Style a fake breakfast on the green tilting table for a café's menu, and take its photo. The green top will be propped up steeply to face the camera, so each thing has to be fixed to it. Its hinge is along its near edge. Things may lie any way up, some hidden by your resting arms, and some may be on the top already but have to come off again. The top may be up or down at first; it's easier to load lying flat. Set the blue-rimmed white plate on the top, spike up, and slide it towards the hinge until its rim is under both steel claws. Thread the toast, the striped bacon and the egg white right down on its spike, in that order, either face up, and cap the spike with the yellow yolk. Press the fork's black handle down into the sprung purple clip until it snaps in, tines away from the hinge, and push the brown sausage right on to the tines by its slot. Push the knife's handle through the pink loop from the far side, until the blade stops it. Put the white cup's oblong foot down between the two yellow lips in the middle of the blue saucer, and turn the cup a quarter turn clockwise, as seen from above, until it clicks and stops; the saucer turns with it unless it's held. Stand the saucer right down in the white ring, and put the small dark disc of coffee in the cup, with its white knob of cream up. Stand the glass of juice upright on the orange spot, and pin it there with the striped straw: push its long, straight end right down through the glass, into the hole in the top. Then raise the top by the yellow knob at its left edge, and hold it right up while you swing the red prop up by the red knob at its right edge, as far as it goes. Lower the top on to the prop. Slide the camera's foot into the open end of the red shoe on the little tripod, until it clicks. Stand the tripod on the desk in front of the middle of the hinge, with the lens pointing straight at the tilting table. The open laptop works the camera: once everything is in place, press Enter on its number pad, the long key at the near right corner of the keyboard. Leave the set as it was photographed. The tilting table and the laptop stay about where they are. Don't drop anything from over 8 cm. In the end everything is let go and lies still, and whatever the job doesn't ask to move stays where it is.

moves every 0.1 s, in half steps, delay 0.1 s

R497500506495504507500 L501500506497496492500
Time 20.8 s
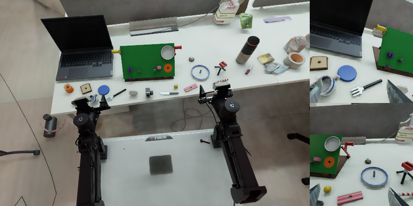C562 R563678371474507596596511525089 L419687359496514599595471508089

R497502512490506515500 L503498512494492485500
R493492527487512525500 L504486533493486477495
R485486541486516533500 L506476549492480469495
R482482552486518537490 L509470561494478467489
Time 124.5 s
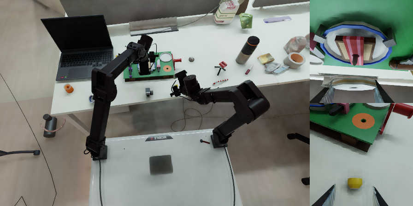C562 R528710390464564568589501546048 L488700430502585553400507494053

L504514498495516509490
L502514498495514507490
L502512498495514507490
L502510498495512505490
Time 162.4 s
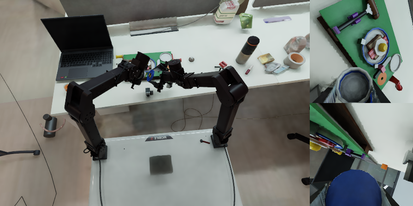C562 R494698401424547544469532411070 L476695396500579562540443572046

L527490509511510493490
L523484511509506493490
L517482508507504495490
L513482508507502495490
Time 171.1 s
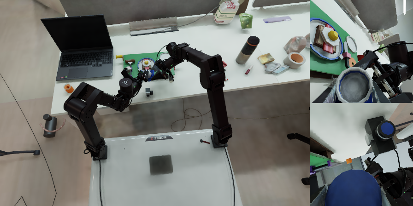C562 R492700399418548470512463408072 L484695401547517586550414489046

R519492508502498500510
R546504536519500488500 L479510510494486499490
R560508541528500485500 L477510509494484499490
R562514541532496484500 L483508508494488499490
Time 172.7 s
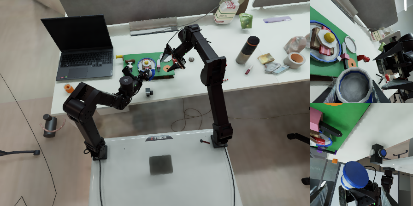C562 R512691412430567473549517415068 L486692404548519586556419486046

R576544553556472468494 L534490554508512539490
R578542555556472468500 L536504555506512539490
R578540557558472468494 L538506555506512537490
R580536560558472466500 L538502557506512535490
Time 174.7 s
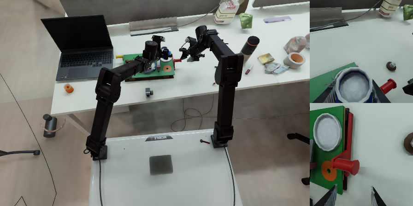C562 R540700432454586521589544512044 L510691445548540578588479457046

R572502557540492466500 L508508515502502514490
R572502557540492466500 L508510515502502514490
R572502557540492468500 L509512513505504513490
R572500557540492468500 L507514511505504513490
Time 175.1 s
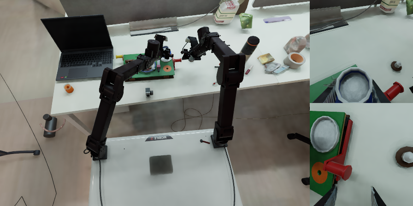C562 R543702435455585528588539526044 L512694449547543578588486455046

R570500556540492468500 L507514511503502512490
R568498556540492468500 L507512509503502512490
R568500554540492470500 L505514507503502510490
R566500554540492470500 L503518506503502510490
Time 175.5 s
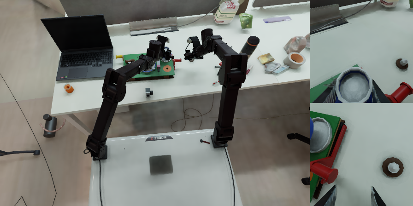C562 R547704437455582535586531540044 L513698450546544577588492452046

R564500554538492470500 L502518504503502508490
R564500554538492468500 L502516504503502508490
R559498547531498471500 L502504504503500506490
R557502545529500473500 L500496502
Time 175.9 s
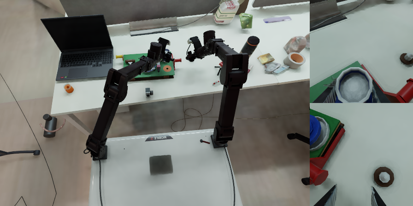C562 R549705440453579540582523552044 L513703451545546576587496451046

R555504545527500473500 L500488502
R555506545528500471500 L502488502
R555510545527500473500 L502488502
R553514542525502473500 L500490500
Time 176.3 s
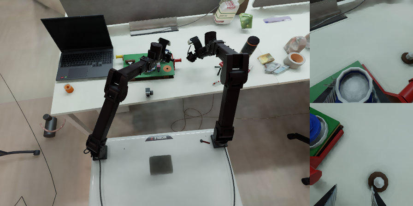C562 R549706441451576543579517559044 L514702451544546577587497451046

R554512540525502473500 L500496498
R552506538521506474500
R552500536519510476500 L500496500
R552500534517512476500 L500496500
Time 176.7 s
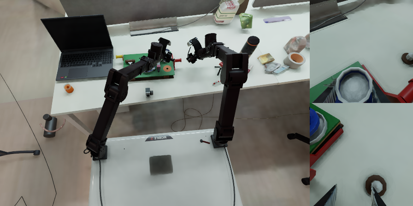C562 R550708442450575544576513563044 L514702451544546577587498451046

R550500534515512478500 L500494500
R552498534515512478500 L500494500
R552498534515512478500 L500494500
R547500528513514477500 L500496500
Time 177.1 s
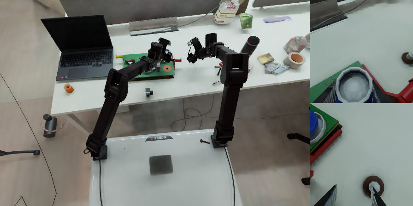C562 R552708444452574547577510563044 L514702451544546577587498451046

R534504520508512481500 L500496500
R525504511504508486500
R515502506501506492500
R510502503501504494500
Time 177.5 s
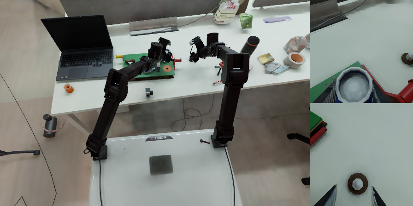C562 R556708446459576551580502560044 L514701451544546577587498451046

R506502501
R504500500
hold
hold
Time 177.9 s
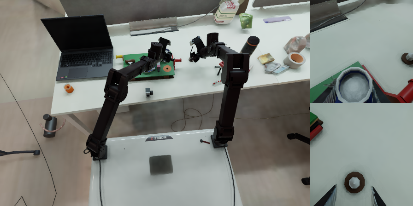C562 R557709446461576552581501559044 L514701451544546577587498451046

L500504502504500496490
L500506504507500495490
L500510504505500495490
L500512504
L500518502
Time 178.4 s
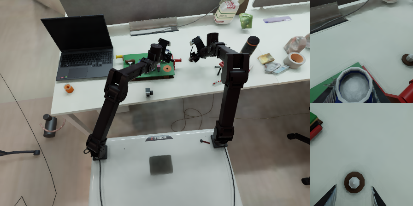C562 R557709446461576552581501559044 L514702451545542579588498452046

L500522502
L500526500
L500530500
L500526500498510500490
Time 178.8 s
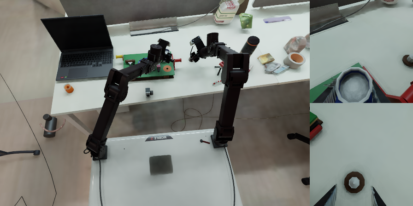C562 R557709446461576552581501559044 L514703452545541579588498452046

L500522500498518500490
L500516498498528502490
L500516498498534502490
L502516498498534502490
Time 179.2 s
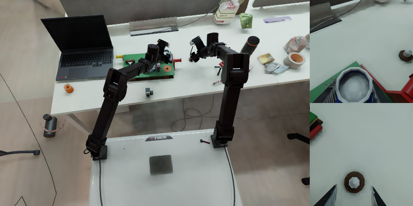C562 R557709446461576552581501559044 L514704452556541572580497440046

L505516495498532502490
L507516493496520502490
L505518495496510502490
L504516496496506502490
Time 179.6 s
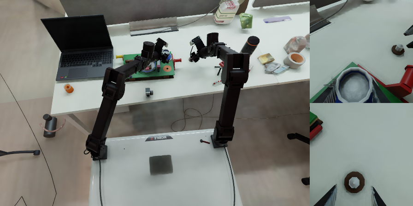C562 R557709446461576552581501559044 L514704452564541565572498430046

L504516496
L502516496
L502516496
L500512498
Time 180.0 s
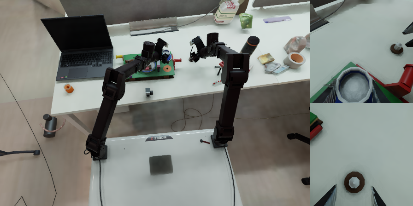C562 R557709446461576552581501559044 L515705452565542563571497429046

L500506498
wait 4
L500508500
L500514500
L498514500
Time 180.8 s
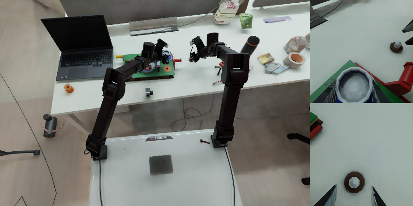C562 R557709446461576552581501559044 L515706452565542563570497429046

L498516500
L498518498500502502490
L498518498500512502490
L500518498500520504490
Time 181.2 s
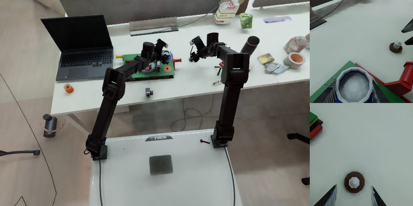C562 R557709446461576552581501559044 L515706452568541561568497426046

L500518498500524504490
L500518498500524504490
L500518496500522504490
L500518496499520506490
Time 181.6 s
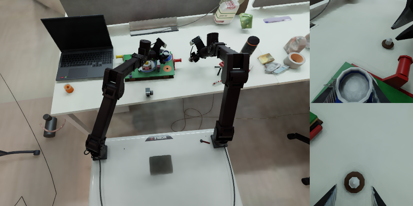C562 R557709446461576552581501559044 L515706453578540548554497416046

L500516496499512506490
L500512496497504506490
L500512498
L500514498
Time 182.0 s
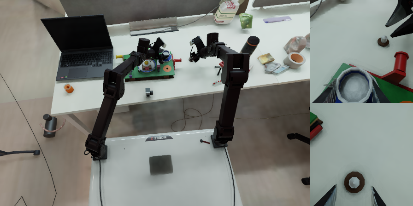C562 R557709446461576552581501559044 L516705453580541544549498413046

L500514496
L500514496
L500514498
L500514498
L500512496
L500512498
L500512498
R498508502 L500512498498498502516
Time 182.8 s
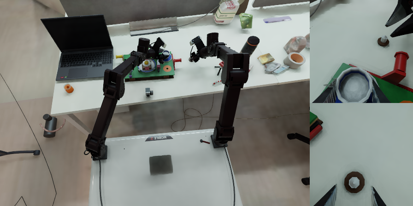C562 R557709446461576552581501559044 L516705453580541544549498413046

R496516504 L500510496498498502516
R493522507500498502500 L489490491498500502513
R491528507 L479448490
R491530507 L467430492507492495500
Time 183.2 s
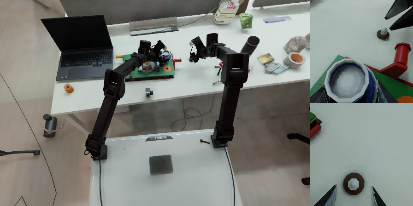C562 R557711447461576552581501559044 L515709450578546543550496414061

R491524509 L465430492507484493500
R491518507 L453442492507472495500
R493512505 L441450487505464495500
R496508504 L433454488507462493500
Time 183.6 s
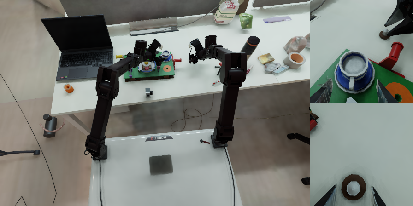C562 R556714448461576551580501560044 L505703445570548553563496422061

R496506504 L429456490509464493500
R496506502498500502460 L427464489507464493500
R496506502498500502460 L427466488507466493500
R496508500498500502471 L429466486507468495500
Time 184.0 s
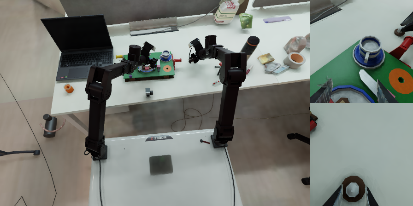C562 R556714448461576552580501560016 L491702440556547568578496438061

R496508498498500502485 L427468486507468495500
R496508498498500500485 L427470486507468495500
R498508498496500500485 L427474484507468493500
R496484496 L427474484507470493500
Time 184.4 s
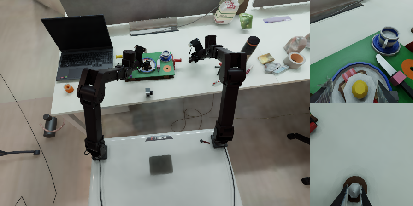C562 R555714449460576552580501560016 L477701434542548577589497454061

R497460494 L427474484507470495500
R476440495500502500490 L427474484509472495500
R460424501504504502490 L429478484509472495500
R465440504506504503490 L453478492507480495500
